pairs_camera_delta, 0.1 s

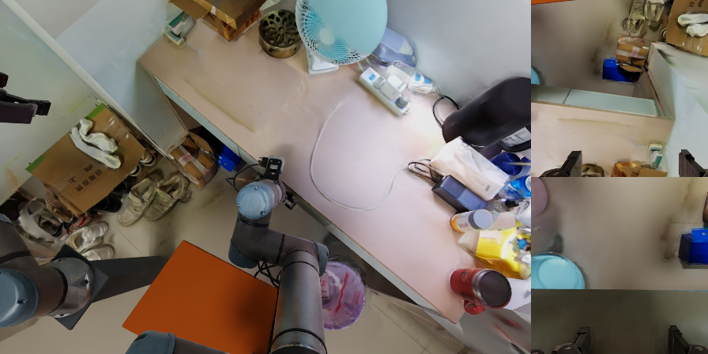R 48 32 930, 24 -7 97, -76 -63 14, 72. L -395 -138 492, 24 -18 95, -84 -52 12, 88. Camera 874, 0 -23 -97

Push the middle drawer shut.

R: position x=+4 y=+8 z=-22 rotation rx=-0.1 ry=+0.0 rz=+0.0 grip=-1
